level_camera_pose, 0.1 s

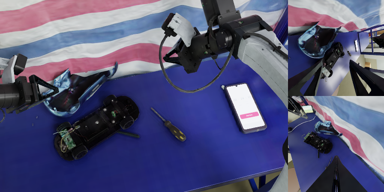R 61 621 475, -69 69 22, 40 11 91, 0. L -258 667 393, 64 64 42, 72 -69 -6, 66. Camera 833, 0 86 50, 100 0 0
R515655369431569522540511591000 L436667348564564542572431494066

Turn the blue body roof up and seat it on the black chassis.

R505656372422562512522509597000 L434669347569554548556418511066
